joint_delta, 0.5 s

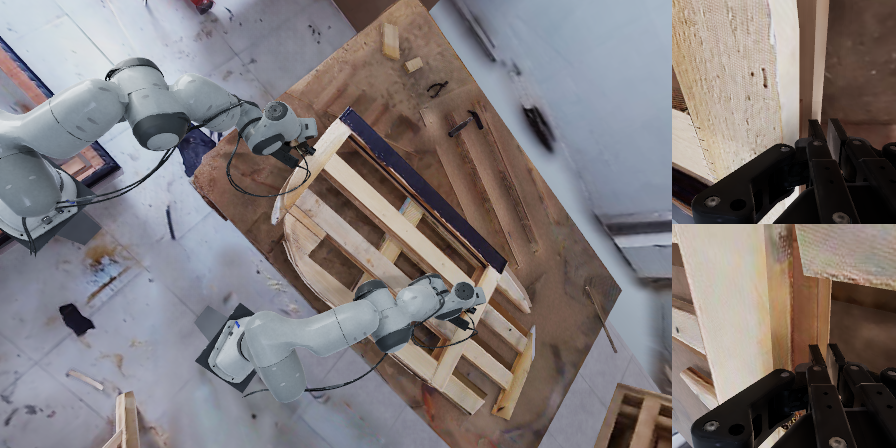R joints -27 67 -29 -65 -1 162 -31, 608 -1052 89, 18 -64 -75, 5 77 -64, 8. L joints -20 53 -20 -89 -9 172 -21, 656 -118 66, 31 -49 -81, 5 86 -50, 10. Camera -12 8 1405, 36 -26 -90, 55 -72 43

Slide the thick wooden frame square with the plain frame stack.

R499501501504501495499499 L496500503503500500497499
